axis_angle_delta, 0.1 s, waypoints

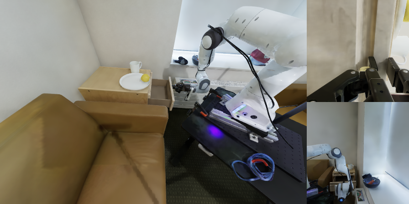R 504 -46 123, 72 69 -2, 2 0 100, 21. Camera 95 635 674, 49 -50 -72, -67 -74 6

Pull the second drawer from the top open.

position: -2.1 -2.0 0.1; rotation: 0.50 -0.71 0.50 2.3; gripper: 0.0
